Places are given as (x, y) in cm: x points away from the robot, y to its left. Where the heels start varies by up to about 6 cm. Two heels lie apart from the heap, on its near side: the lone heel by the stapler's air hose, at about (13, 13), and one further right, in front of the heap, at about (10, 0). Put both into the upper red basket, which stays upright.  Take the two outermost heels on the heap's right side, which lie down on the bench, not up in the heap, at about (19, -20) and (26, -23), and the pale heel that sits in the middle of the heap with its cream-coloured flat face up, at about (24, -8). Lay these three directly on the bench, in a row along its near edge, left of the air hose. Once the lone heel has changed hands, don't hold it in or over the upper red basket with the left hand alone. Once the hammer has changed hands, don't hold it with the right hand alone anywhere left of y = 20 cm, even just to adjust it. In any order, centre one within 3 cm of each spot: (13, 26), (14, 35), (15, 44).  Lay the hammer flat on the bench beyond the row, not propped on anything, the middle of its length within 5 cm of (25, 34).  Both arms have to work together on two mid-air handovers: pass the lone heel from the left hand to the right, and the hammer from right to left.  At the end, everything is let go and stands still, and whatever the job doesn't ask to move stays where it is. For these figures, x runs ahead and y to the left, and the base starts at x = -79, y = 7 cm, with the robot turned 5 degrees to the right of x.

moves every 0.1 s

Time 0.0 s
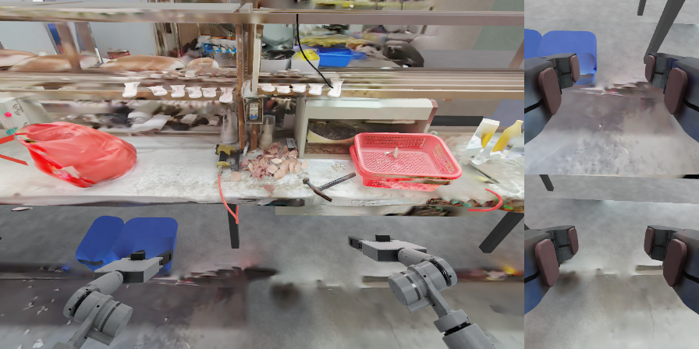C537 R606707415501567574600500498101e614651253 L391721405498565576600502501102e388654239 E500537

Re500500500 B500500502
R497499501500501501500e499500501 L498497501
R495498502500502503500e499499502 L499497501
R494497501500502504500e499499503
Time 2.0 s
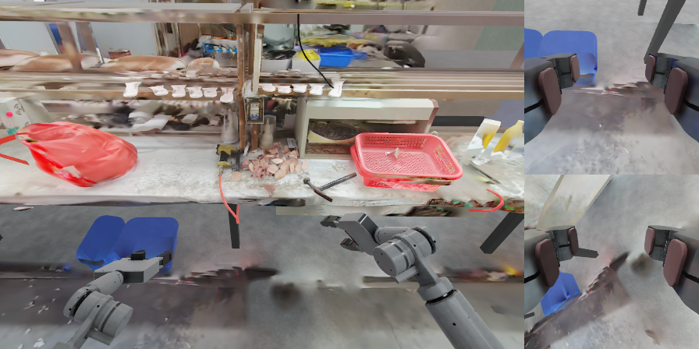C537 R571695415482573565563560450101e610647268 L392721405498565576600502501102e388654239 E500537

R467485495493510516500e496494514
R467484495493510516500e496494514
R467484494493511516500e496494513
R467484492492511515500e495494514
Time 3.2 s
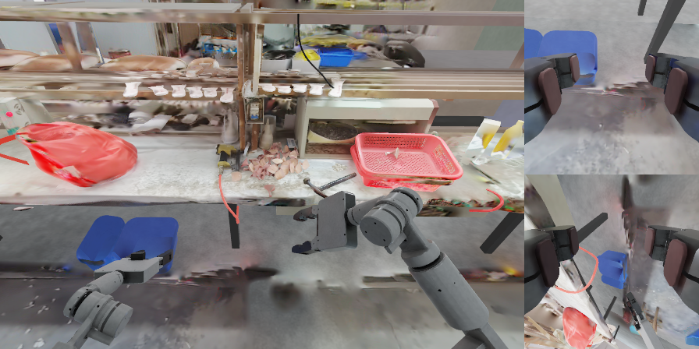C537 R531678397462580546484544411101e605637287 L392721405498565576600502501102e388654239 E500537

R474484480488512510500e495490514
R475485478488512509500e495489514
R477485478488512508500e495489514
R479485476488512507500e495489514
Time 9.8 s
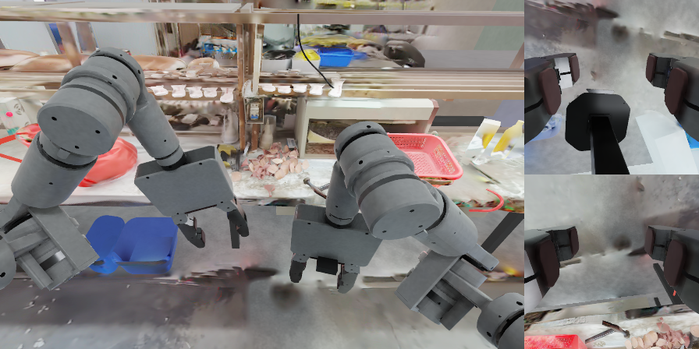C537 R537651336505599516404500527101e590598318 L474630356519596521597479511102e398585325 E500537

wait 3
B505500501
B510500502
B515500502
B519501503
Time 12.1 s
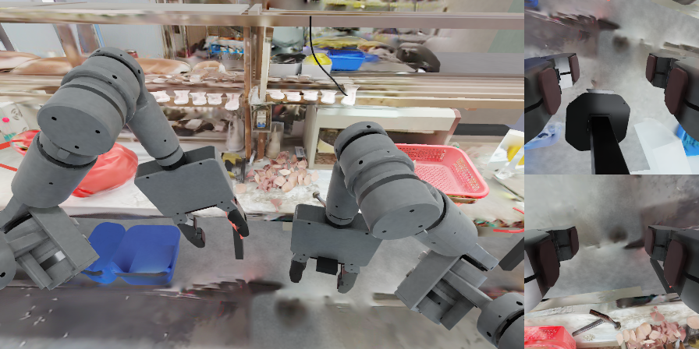C537 R541649337505599516404500527101e594595318 L478628357519596521597479511102e402583326 E500537

B520502504
B520502504
B520502504
B520502504
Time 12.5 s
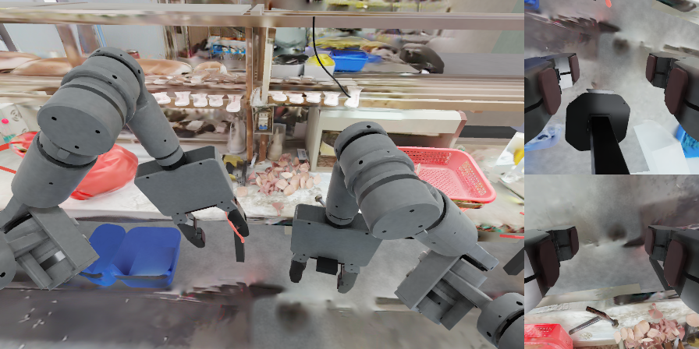C536 R538649338505599516403500526101e592596319 L476629357519596521597479511102e400583326 E500537

B519502504
B519502504
B519502504
B520502503
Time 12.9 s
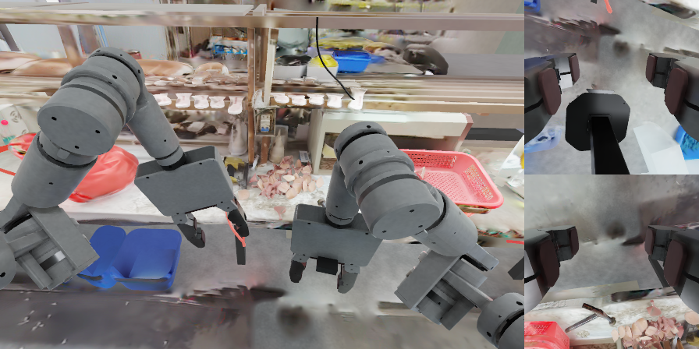C536 R538649338505599516403500526101e592595319 L476628357519596521597479511102e400583326 E500537

B520502503
B520502504
B520502504
B520502504
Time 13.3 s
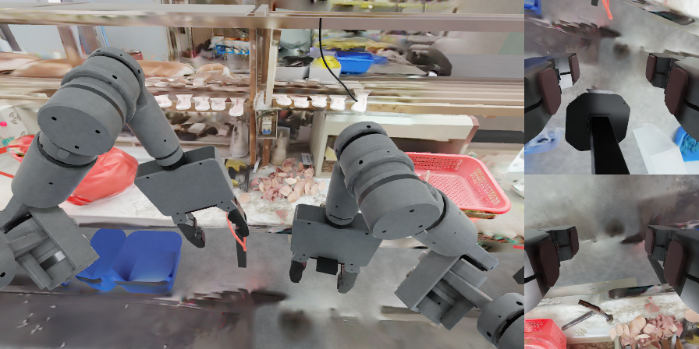C537 R537649338505599516404500528101e590596319 L474629359519596521597479509102e398583329 E500537

B520501504
B520501504
B520501504
B520502503
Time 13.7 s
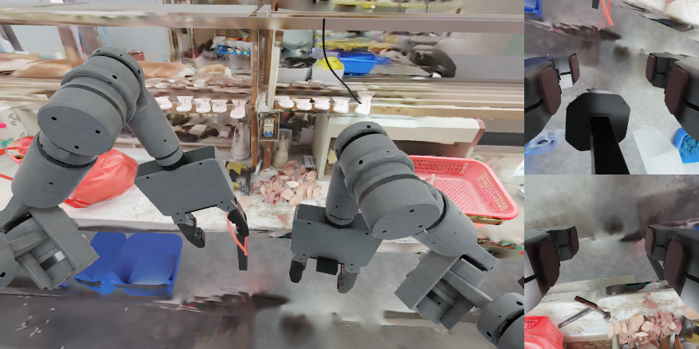C537 R542648336505599516404500527101e595595317 L480628356519596521597479510102e404582325 E500537

B520502503
B519502504
B519502504
B519502504
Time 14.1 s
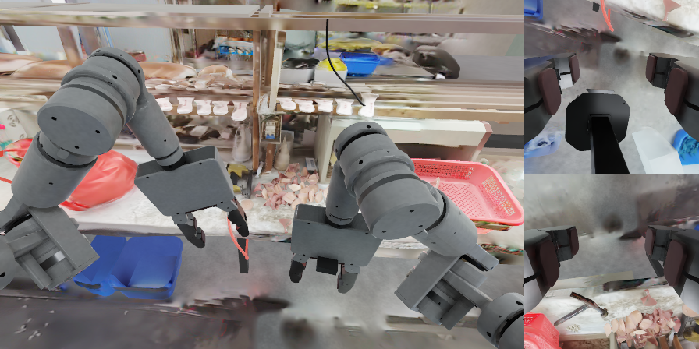C536 R539647339505599516404500526101e592594321 L476627359519596521597479511102e400581328 E500537

B520502504
B520502504
B520502504
B520502504
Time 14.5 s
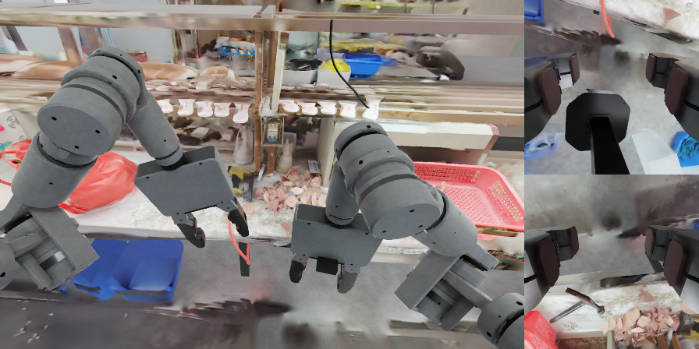C537 R536649338505599516404500526101e589596319 L473629357519596521597479511102e398583326 E500537

B520502504
B520501504
B520501503
B520501503
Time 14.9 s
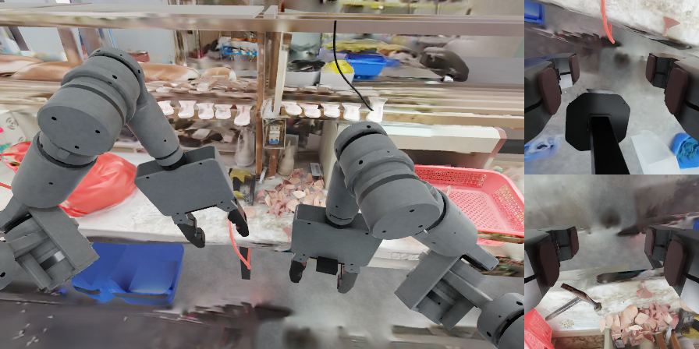C537 R535652335505599516404500527101e588599316 L472632354519596521597479510102e396586324 E500537

B520502503
B520502504
B520502504
B520502504
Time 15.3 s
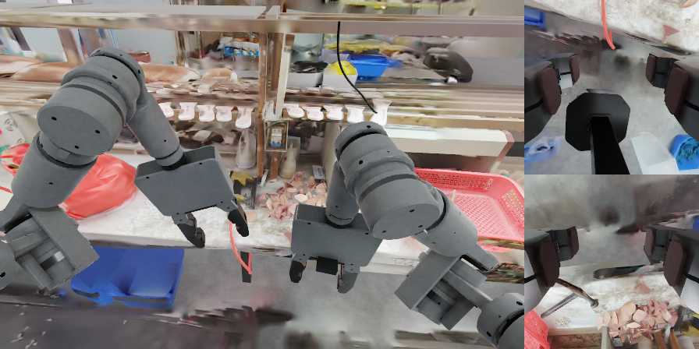C537 R537652337505599516404500528101e590598318 L474631358519596521597479509102e398585328 E500537

B519502504
B519502504
B519502504
B520502504
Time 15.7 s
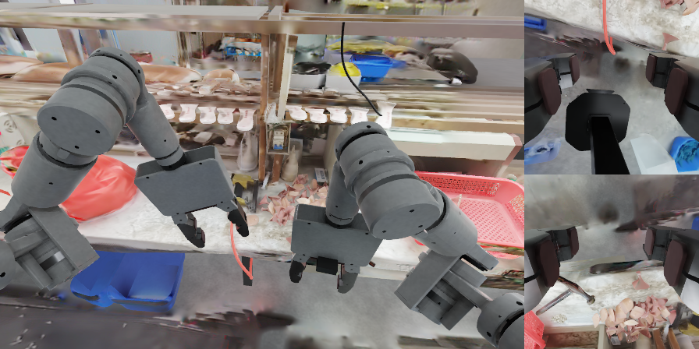C537 R538651338505599516404500528101e591598318 L476631358519596521597479510102e399585328 E500537

B520502504
B520501504
B520501504
B520501503
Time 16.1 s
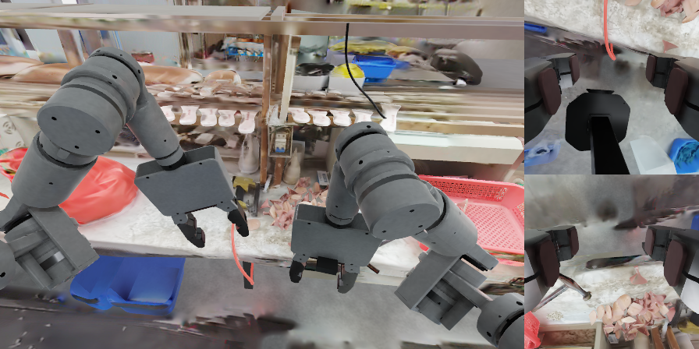C536 R538649339505599516404500527101e591596320 L476629359519596521597479510102e400583328 E500537

B520502503
B520502504
B520502504
B520502504
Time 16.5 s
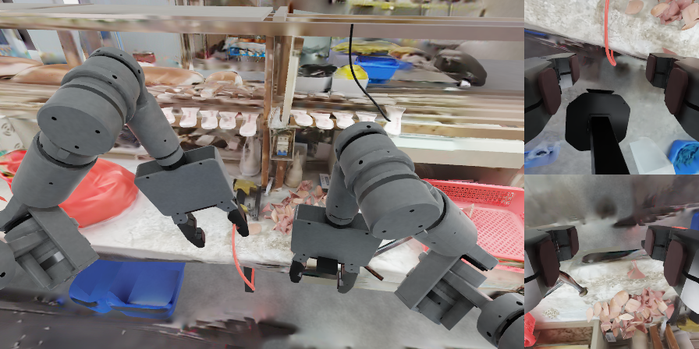C537 R538650338505599516404500526101e591597319 L476630357519596521597479511102e400584326 E500537

B520502504
B520502504
B520502504
B519502504
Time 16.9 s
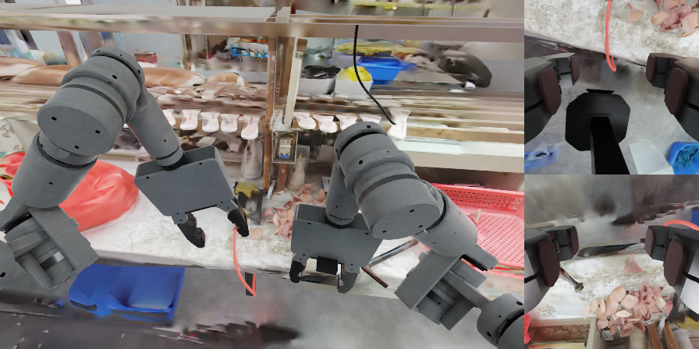C536 R536648338505599516404500527101e589595319 L474627357519596521597479511102e398582327 E500537

B519501503
B519501503
B520501504
B520502504
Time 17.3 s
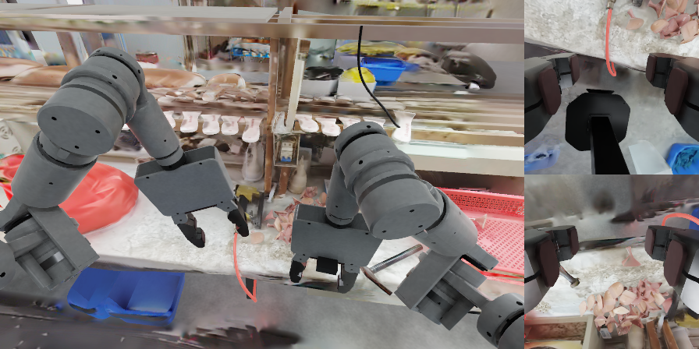C537 R537649339505599516404500527101e591596320 L475629359519596521597479511102e399583328 E500537

B520502504
B520502504
B520502504
B520502504
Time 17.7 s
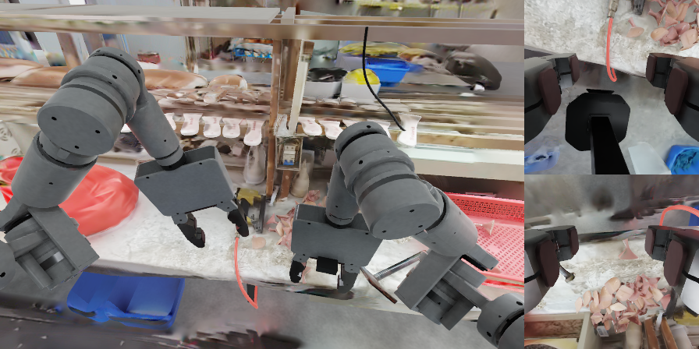C537 R536652334505599516404500528101e589598315 L473631355519596521597479509102e397586325 E500537

B520502504
B520502503
B520501504
B520501504
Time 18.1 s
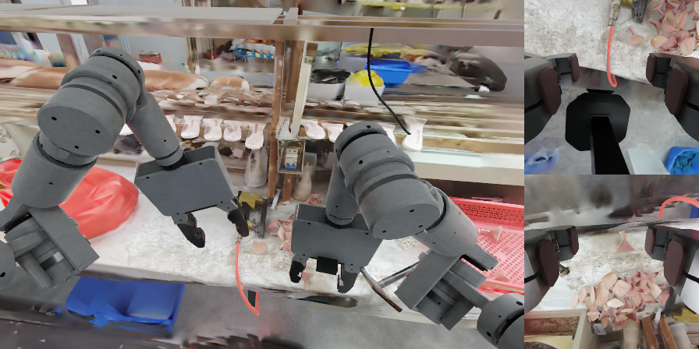C537 R538651340505599516404500527101e591598321 L475630359519596521597479510102e399585329 E500537

B520501504
B520502504
B520502503
B520502503
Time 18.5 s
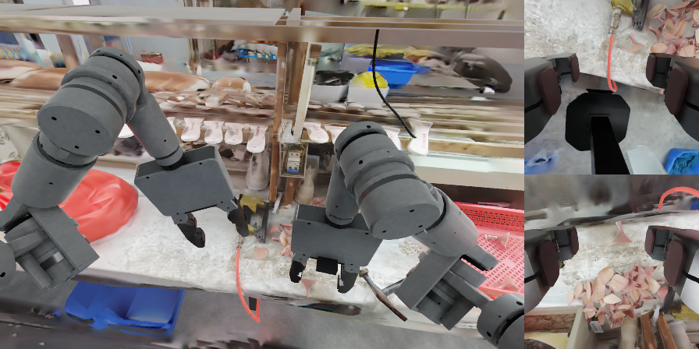C537 R538650339505599516404500526101e591596320 L475629358519596521597479511102e399583327 E500537

B519502504
B519502504
B519502504
B520502504
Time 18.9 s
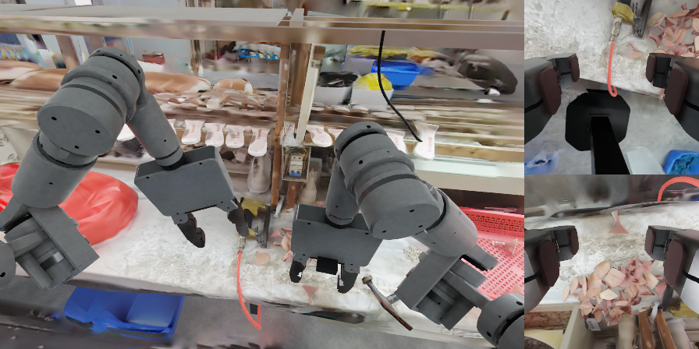C536 R538648340505599516404500527101e591594321 L475627360519596521597479511102e399581329 E500537

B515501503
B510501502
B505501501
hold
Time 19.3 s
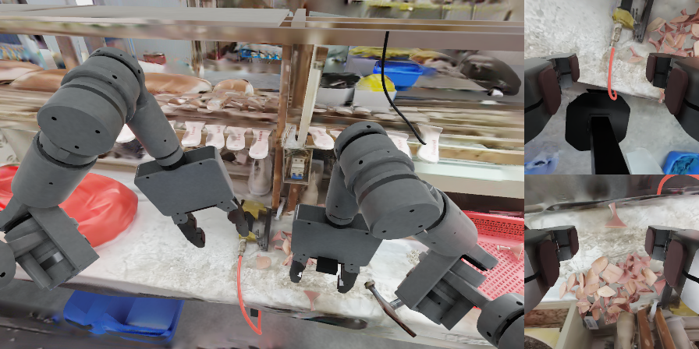C537 R536648337505599516404500527101e589595318 L474627357519596521597479511102e398582326 E500537

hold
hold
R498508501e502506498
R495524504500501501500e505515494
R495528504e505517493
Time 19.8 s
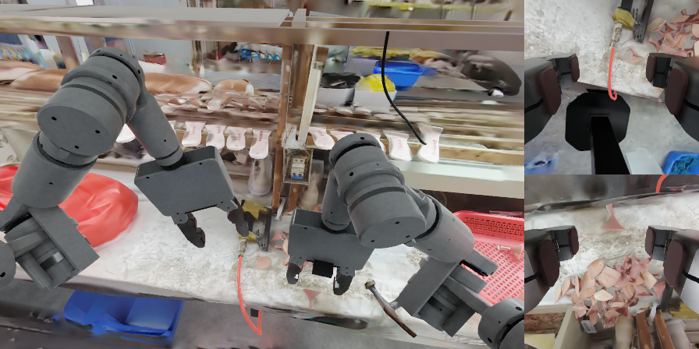C537 R534653338504599517404499528101e590598317 L474627357519596521597479511102e398582326 E500537

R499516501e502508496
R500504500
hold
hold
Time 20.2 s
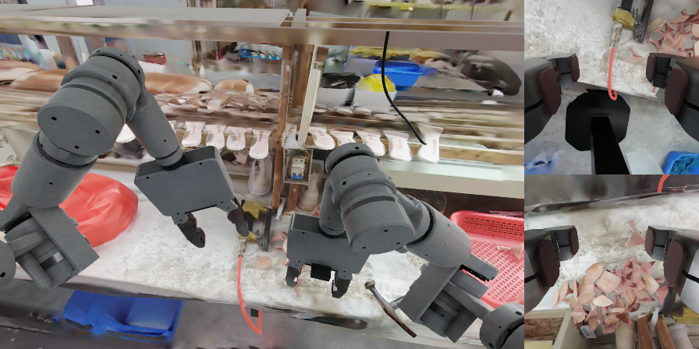C537 R534656338504599516404499528101e591600316 L474627357519596521597479511102e398582326 E500537

hold
R497500503500499500500e497499500
R489500509500495500500e493497500
R481500516500491500500e489495501
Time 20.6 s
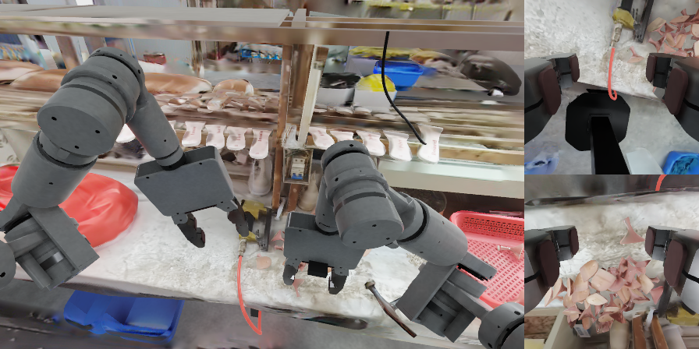C537 R531656341503599516403499522101e589599316 L474627357519596521597479511102e398582326 E500537

R478500520500489500500e487494500
R481500519500490500500e488495500
R488499513500494500500e491496500
R495500505e496498500
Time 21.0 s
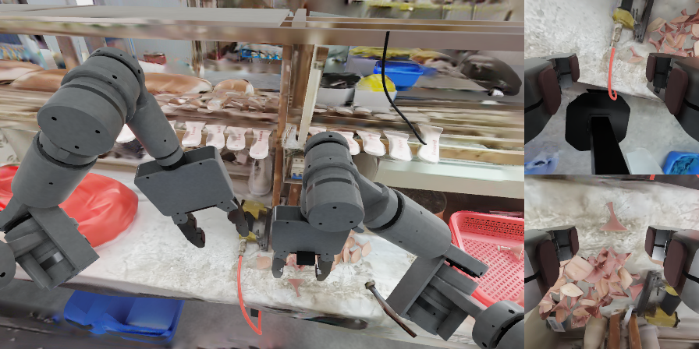C537 R525656348502599517401500511101e585597316 L474627357519596521597479511102e398582326 E500537

hold
hold
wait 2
R499505502501501499474
R497511503501502499474
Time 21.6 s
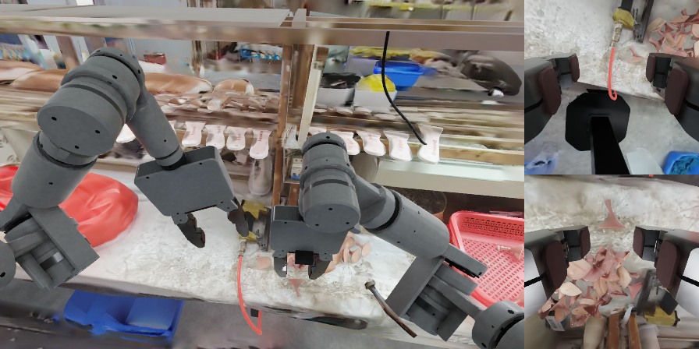C537 R524657349502598518401500511074e585598316 L474627357519596521597479511102e398582326 E500537

R498509501500501500505
R500509501
R500512502e499512494
R501514502e498513493
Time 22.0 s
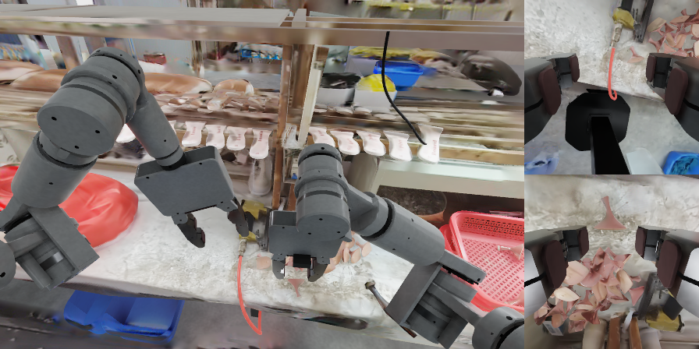C537 R524662349502598518401500512075e585601314 L474627357519596521597479511102e398582326 E500537

R500515500
R500513501
R501513502
R501513503
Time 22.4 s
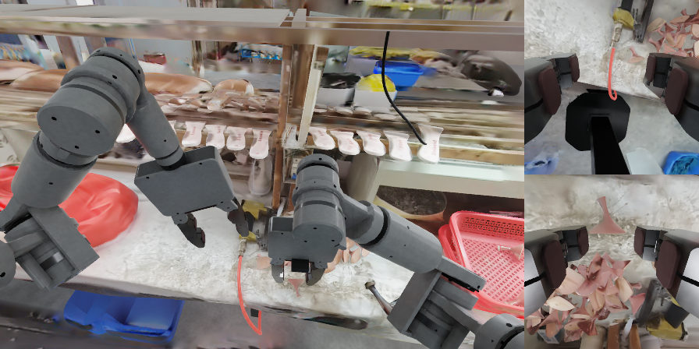C537 R524667350502598517401500512075e586604313 L474627357519596521597479511102e398582326 E500537

R501509501
R501504500500500500488
R500501500500500500488
hold
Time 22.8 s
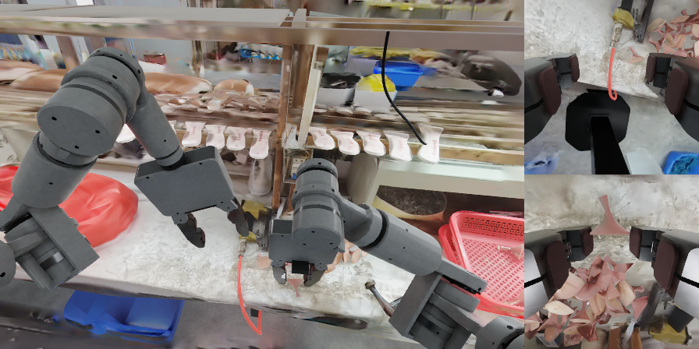C537 R524669350502598517401500512062e587605312 L474627357519596521597479511102e398582326 E500537

R500500500500500500505
hold
hold
R500500500500500500505
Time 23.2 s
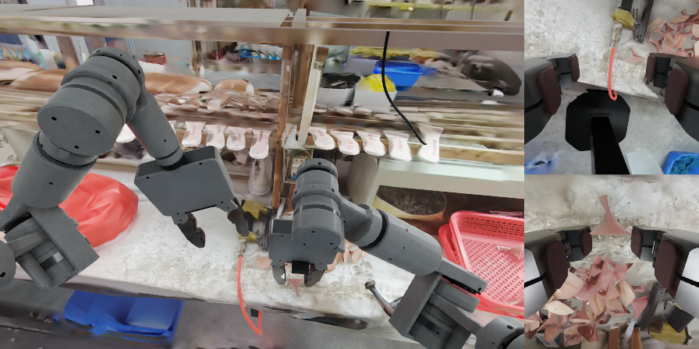C537 R524669350502598517401500512063e587605312 L474627357519596521597479511102e398582326 E500537

hold
hold
hold
hold
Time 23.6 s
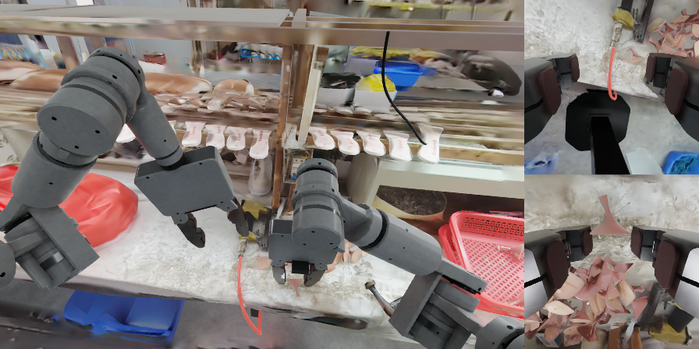C537 R524669350502598517401500512062e587605312 L474627357519596521597479511102e398582326 E500537

hold
hold
R500500500500500500505
hold
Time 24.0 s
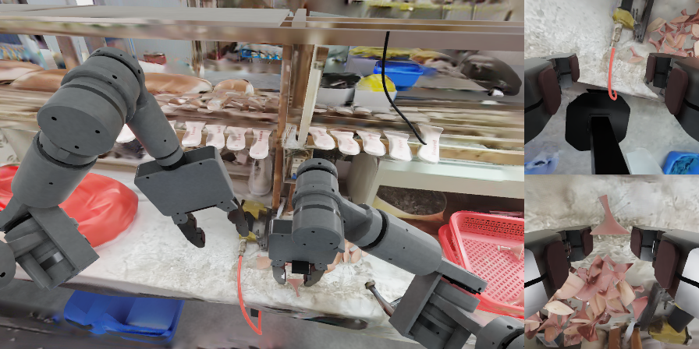C537 R524669350502598517401500512061e587605312 L474627357519596521597479511102e398582326 E500537

hold
hold
hold
hold
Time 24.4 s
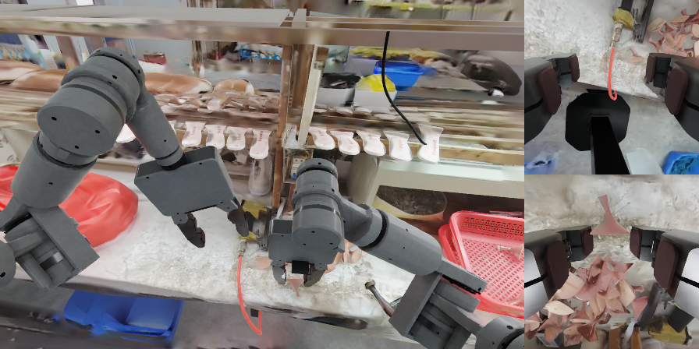C537 R524669350502598517401500512060e587605312 L474627357519596521597479511102e398582326 E500537

hold
R500500500500500500505
hold
hold
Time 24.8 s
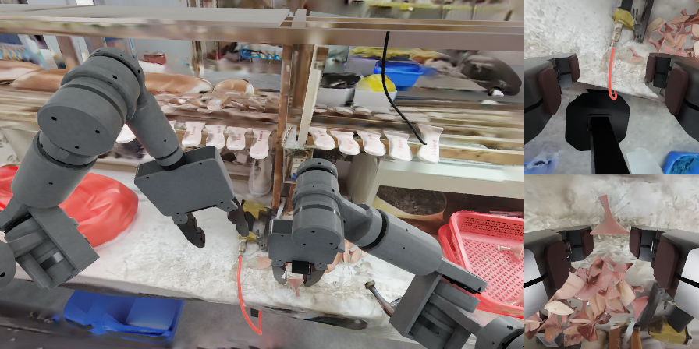C537 R524669350502598517401500512061e587605312 L474627357519596521597479511102e398582326 E500537

hold
hold
hold
hold
